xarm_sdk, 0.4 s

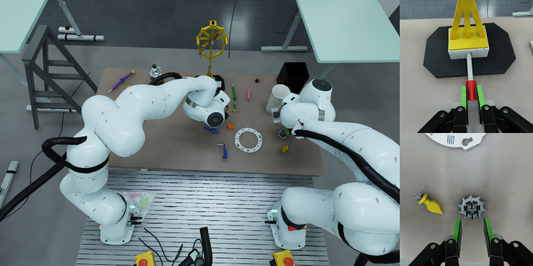R 381 -401 72, 0 1 -100, 99 10 0, 38. L 576 -18 38, 77 5 -64, 6 -100 0, 16. Camera -143 27 1050, 44 0 -90, 3 -100 1
right.set_servo_cartesian([380.8, -400.6, 71.6, -179.9, -0.4, 95.8])
right.set_gripper_position(359)
left.set_servo_cartesian([576.3, -18.3, 38.3, 180.0, -50.5, 3.7])
left.set_gripper_position(157)

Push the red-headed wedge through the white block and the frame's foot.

right.set_servo_cartesian([380.7, -400.7, 71.6, -180.0, -0.4, 95.9])
left.set_servo_cartesian([588.0, -17.9, 37.1, 180.0, -50.3, 3.6])
left.set_gripper_position(1)
